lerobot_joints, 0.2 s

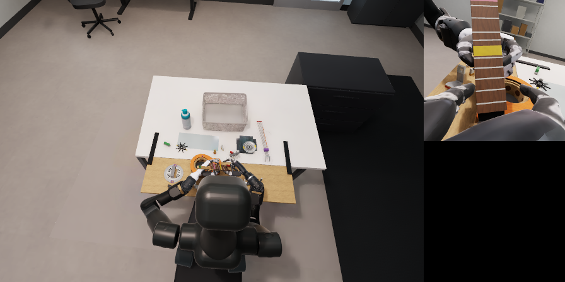R joints -21 0 -12 -6 -21 3 50, 423 -27 145, -9 99 -9, 97 11 22, 51, tips -17 87 169, -16 157 178, -33 104 137, -39 104 115, -53 104 115. L joints -30 33 -52 -13 -28 7 22, 404 13 161, -14 -97 19, 96 -9 26, 35, tips 42 105 149, 42 165 146, 50 116 106, 63 116 91, 86 113 82. Camera -88 29 1286, 52 3 -86, 8 -100 2
{"right_j1.pos": -20.7, "right_j2.pos": 0.3, "right_j3.pos": -11.7, "right_j4.pos": -5.9, "right_j5.pos": -21.2, "right_j6.pos": 3.5, "right_j7.pos": 49.6, "right_grip.pos": 77, "right_thumb_x.pos": -17.1, "right_thumb_y.pos": 86.6, "right_thumb_z.pos": 169.0, "right_index_x.pos": -16.1, "right_index_y.pos": 157.4, "right_index_z.pos": 177.9, "right_middle_x.pos": -33.4, "right_middle_y.pos": 104.4, "right_middle_z.pos": 136.7, "right_ring_x.pos": -38.9, "right_ring_y.pos": 104.2, "right_ring_z.pos": 115.3, "right_little_x.pos": -53.5, "right_little_y.pos": 103.9, "right_little_z.pos": 114.7, "left_j1.pos": -30.0, "left_j2.pos": 33.0, "left_j3.pos": -52.5, "left_j4.pos": -13.2, "left_j5.pos": -27.9, "left_j6.pos": 6.7, "left_j7.pos": 22.3, "left_grip.pos": 58, "left_thumb_x.pos": 41.7, "left_thumb_y.pos": 105.2, "left_thumb_z.pos": 148.6, "left_index_x.pos": 41.8, "left_index_y.pos": 165.5, "left_index_z.pos": 145.8, "left_middle_x.pos": 49.9, "left_middle_y.pos": 116.3, "left_middle_z.pos": 106.3, "left_ring_x.pos": 62.6, "left_ring_y.pos": 115.7, "left_ring_z.pos": 91.1, "left_little_x.pos": 85.6, "left_little_y.pos": 113.3, "left_little_z.pos": 82.0}

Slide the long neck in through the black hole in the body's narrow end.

{"right_j1.pos": -20.5, "right_j2.pos": 0.4, "right_j3.pos": -11.5, "right_j4.pos": -6.1, "right_j5.pos": -21.3, "right_j6.pos": 4.1, "right_j7.pos": 49.5, "right_grip.pos": 85, "right_thumb_x.pos": -17.0, "right_thumb_y.pos": 87.3, "right_thumb_z.pos": 168.9, "right_index_x.pos": -16.1, "right_index_y.pos": 157.0, "right_index_z.pos": 177.9, "right_middle_x.pos": -33.4, "right_middle_y.pos": 104.4, "right_middle_z.pos": 136.7, "right_ring_x.pos": -38.9, "right_ring_y.pos": 104.2, "right_ring_z.pos": 115.3, "right_little_x.pos": -53.5, "right_little_y.pos": 103.9, "right_little_z.pos": 114.7, "left_j1.pos": -30.1, "left_j2.pos": 33.1, "left_j3.pos": -52.6, "left_j4.pos": -13.2, "left_j5.pos": -27.4, "left_j6.pos": 6.5, "left_j7.pos": 22.6, "left_grip.pos": 28, "left_thumb_x.pos": 41.6, "left_thumb_y.pos": 105.0, "left_thumb_z.pos": 148.7, "left_index_x.pos": 41.8, "left_index_y.pos": 165.5, "left_index_z.pos": 145.8, "left_middle_x.pos": 49.9, "left_middle_y.pos": 116.3, "left_middle_z.pos": 106.3, "left_ring_x.pos": 62.6, "left_ring_y.pos": 115.7, "left_ring_z.pos": 91.1, "left_little_x.pos": 85.6, "left_little_y.pos": 113.3, "left_little_z.pos": 82.0}
